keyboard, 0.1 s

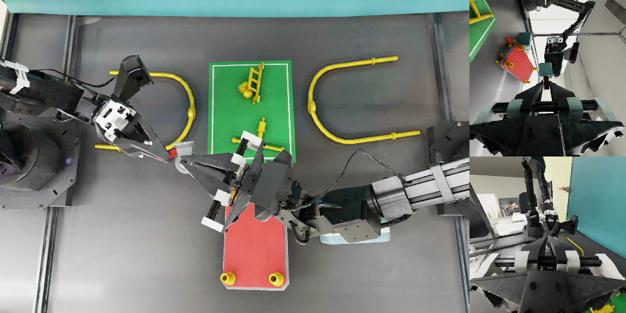R -92 471 105, -91 -6 41, 41 2 91, 0. L -136 503 126, 86 0 -52, 1 -100 1, 11. Camera 680, -4 97 23, 100 4 0

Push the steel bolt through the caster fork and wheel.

R> r1 L> x11
